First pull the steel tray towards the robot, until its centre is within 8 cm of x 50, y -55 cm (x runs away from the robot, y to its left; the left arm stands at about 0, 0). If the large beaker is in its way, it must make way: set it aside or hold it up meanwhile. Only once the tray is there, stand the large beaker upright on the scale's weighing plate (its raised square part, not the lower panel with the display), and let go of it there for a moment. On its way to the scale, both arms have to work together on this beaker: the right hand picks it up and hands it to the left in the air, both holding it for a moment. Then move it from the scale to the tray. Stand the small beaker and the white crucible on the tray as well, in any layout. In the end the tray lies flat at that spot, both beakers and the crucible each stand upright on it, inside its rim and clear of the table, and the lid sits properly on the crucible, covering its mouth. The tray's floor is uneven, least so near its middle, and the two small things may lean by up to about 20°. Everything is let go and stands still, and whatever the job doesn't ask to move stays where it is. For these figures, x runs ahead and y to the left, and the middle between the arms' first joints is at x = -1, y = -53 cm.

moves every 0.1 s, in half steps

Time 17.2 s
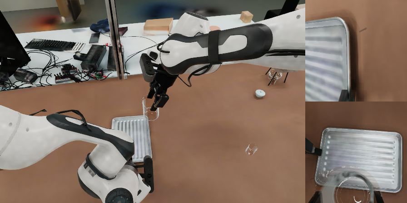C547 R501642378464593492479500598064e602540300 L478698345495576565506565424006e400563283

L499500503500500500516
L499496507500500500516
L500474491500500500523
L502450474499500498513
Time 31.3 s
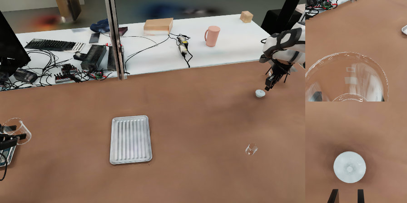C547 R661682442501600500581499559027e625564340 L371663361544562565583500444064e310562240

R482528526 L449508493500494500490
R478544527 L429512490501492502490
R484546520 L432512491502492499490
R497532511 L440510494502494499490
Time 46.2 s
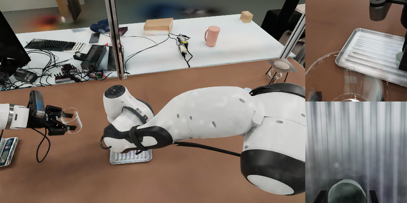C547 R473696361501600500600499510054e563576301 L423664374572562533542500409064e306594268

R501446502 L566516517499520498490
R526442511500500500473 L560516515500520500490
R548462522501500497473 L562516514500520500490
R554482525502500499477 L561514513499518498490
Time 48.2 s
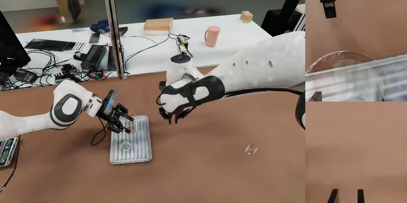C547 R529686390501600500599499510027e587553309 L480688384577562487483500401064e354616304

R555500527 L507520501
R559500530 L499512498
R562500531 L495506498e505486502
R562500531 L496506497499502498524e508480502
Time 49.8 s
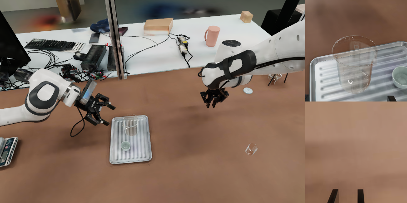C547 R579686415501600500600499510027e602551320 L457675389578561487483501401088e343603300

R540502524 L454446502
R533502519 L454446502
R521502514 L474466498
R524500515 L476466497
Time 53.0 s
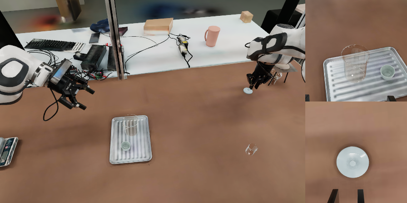C547 R645687449501600500599499510027e624568342 L438653392578561487483500401088e335591293

R511500508
R507502505
hold
hold
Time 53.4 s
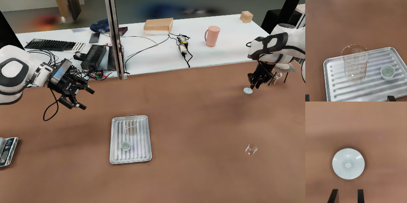C547 R647687450501600500599499510027e625569343 L438653392578561487483500401088e335591293

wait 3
R497516515
R494530531
R495546537
R496546531
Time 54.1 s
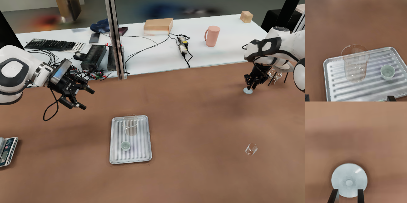C547 R646694455501600500599499510027e625576347 L438653392578561487483500401088e335591293

R500532516
R498524505
R499510498
R499504503
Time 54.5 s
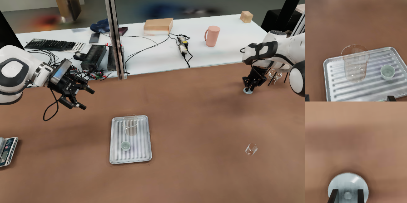C547 R645698456500600499600500510027e626580349 L438653392578561487483500401088e335591293

R499498503500500500473
R500500500500500500473
R500500500500502500477
R500502500500502500486
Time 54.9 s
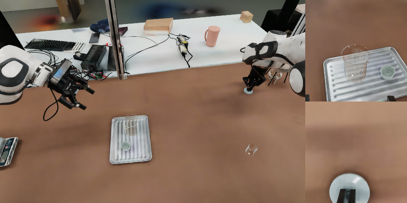C547 R645698456500600499600500509008e625579349 L438653392578561487483500401088e335591293

R490464494502500499492
R481428490502500499492
R460430472500500500492
R448464458
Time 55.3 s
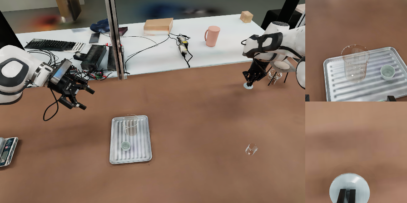C547 R639687453499600500600501510008e623571344 L438653392578561487483500401088e335591293

R451500463
R451500467
R448490462
R446492458
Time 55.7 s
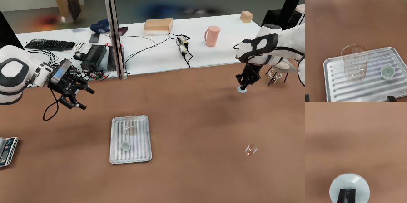C547 R627686446500600500600500510008e618565340 L438653392578561487483500401088e335591293

R443498460
R444498462
R446496463
R445496461
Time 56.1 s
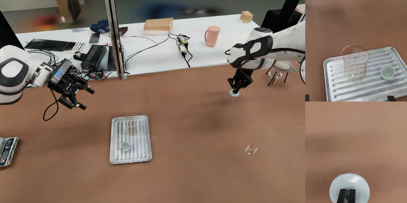C547 R615686439500600500600500510008e614560334 L438653392578561487483500401088e335591293

R445498461
R445498461
R444496462
R444496462
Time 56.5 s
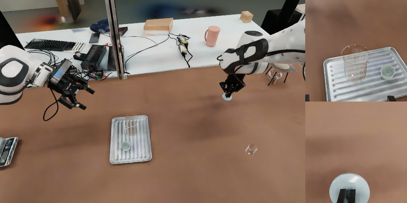C547 R602686431500600500600500510008e610556330 L438653392578561487483500401088e335591293

R445496461
R445496461
R445496461
R444498464
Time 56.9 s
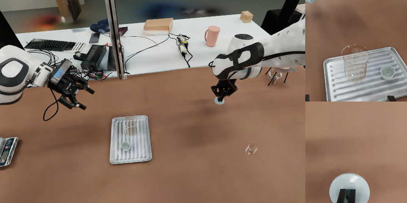C547 R592685424500600500600500510008e607553325 L438653392578561487483500401088e335591293

R444498464
R444498462
R445496461
R445496461
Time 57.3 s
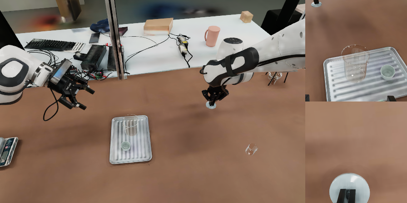C547 R578685416500600500600500510008e603551321 L438653392578561487483500401088e335591293

R446496463
R444498464
R444498464
R444498464
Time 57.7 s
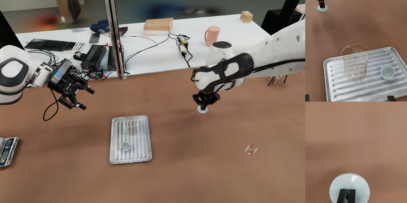C547 R565685408500600500600500510008e600550317 L438653392578561487483500401088e335591293

R446496463
R446496463
R447496465
R445498466
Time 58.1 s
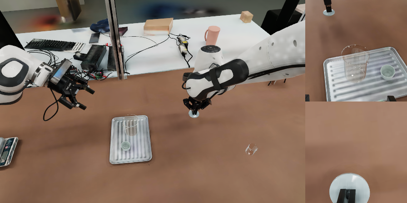C547 R553684401500600500600500510008e597549314 L438653392578561487483500401088e335591293

R444498464
R444496464
R444496467
R444496467
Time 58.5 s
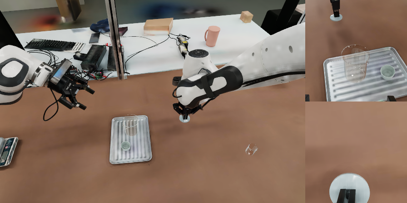C547 R540684393500600500600500510008e594550311 L438653392578561487483500401088e335591293

R444498464
R444500464
R444500467
R444498467
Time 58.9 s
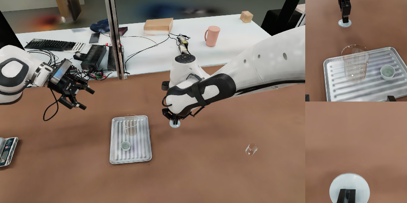C547 R530684387500600500600500510008e591550309 L438653392578561487483500401088e335591293

R444498467
R444498467
R444498467
R444498467
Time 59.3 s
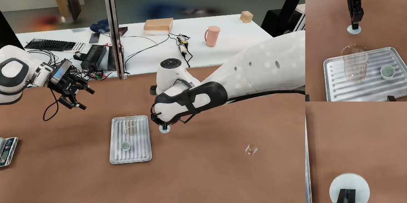C547 R516683378500600500600500510008e586552306 L438653392578561487483500401088e335591293

R444498467
R444500467
R444500467
R444498467
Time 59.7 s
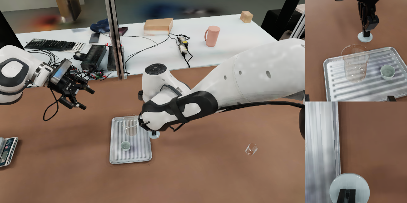C547 R503683371500600500600500510008e582555304 L438653392578561487483500401088e335591293

R444498467
R444498467
R444500467
R442498468
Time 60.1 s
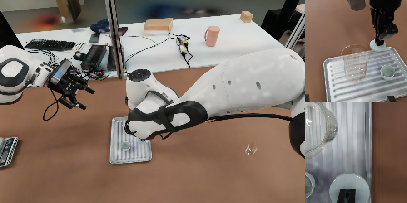C547 R491683363500600500600500510008e577558302 L438653392578561487483500401088e335591293

R445498468
R468498483
R474500485
R472498486
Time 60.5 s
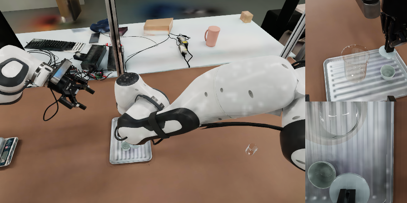C547 R483682359500600500600500510008e574561301 L438653392578561487483500401088e335591293

R465498480
R476500485
R487500493
R487498493
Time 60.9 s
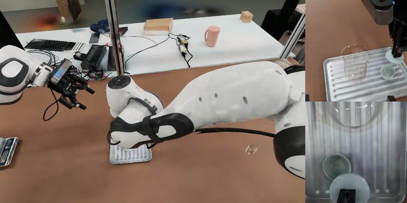C547 R478682356500600500600500510008e571564301 L438653392578561487483500401088e335591293

R484498491
R486500491
R490500494
R490500494
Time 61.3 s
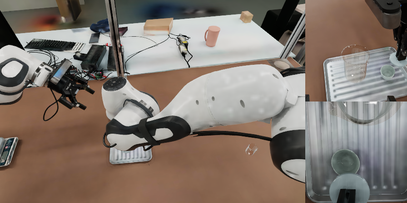C547 R475682354500600500600500510008e570565300 L438653392578561487483500401088e335591293

R488500495
R494500497
hold
hold
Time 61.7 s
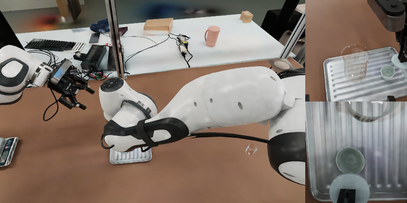C547 R474682353500600500600500510008e570566300 L438653392578561487483500401088e335591293

hold
hold
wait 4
R498508522
R494516544
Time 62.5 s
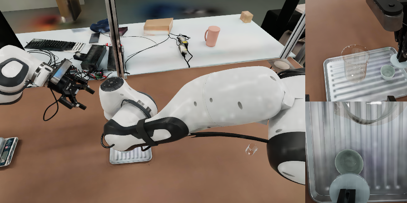C547 R474683356501600500600499509008e569567301 L438653392578561487483500401088e335591293

R491524550
R491524539
R490520512
R495520503
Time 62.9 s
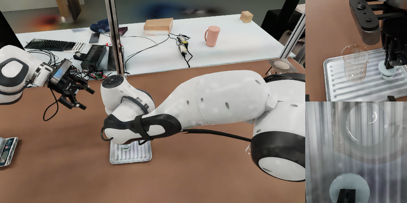C547 R473687362501600501600499509008e567572304 L438653392578561487483500401088e335591293

R497518499
R496516500
R496512500
R496512500
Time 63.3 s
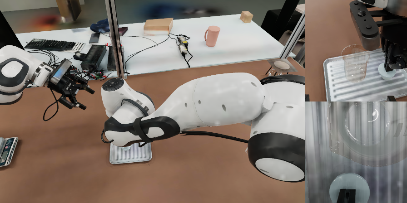C547 R473690362501600500600499509008e566574305 L438653392578561487483500401088e335591293

R496510500
R496504500
R497502499498498501519
R497502499498498501519
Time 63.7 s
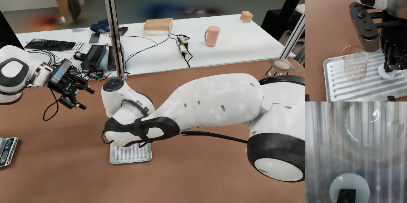C547 R473691362501600500600499510013e566574305 L438653392578561487483500401088e335591293

R497502499498500501518
R497502499500500500509
R502476499
R506452499
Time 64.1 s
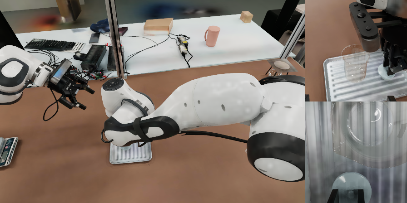C547 R472688362501600500600499510027e567573305 L438653392578561487483500401088e335591293

R535452497500500500531
R561472495500500500531
R574498494500500500528
R570498495503500501519
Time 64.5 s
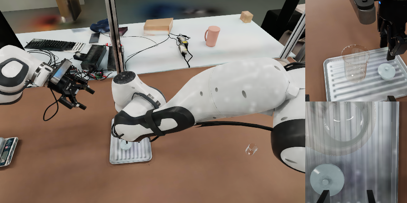C547 R482683361501600499600499509048e573564303 L438653392578561487483500401088e335591293

R569496493503498501510
R571496494
R571498494
R570496495
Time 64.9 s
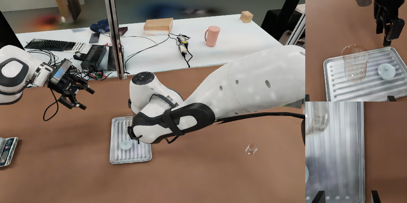C547 R498682360501600500599499510058e581554301 L438653392578561487483500401088e335591293

R569496493
R570496495
R572498495
R571498494
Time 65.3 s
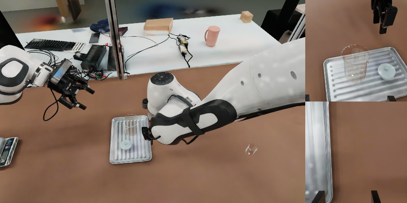C547 R512682359501600500599499510058e589547299 L438653392578561487483500401088e335591293

R569496493
R569496493
R570496495
R571498494
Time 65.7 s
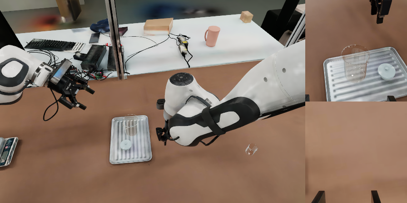C547 R526681358501600500599499510058e596542297 L438653392578561487483500401088e335591293

R570496495
R570496495
R570496495
R570498492
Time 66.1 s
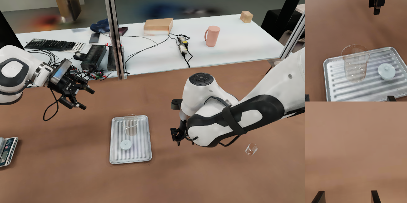C547 R540681357501600500599499510058e605538294 L438653392578561487483500401088e335591293

R570498492
R569496493
R570496495
R569496493
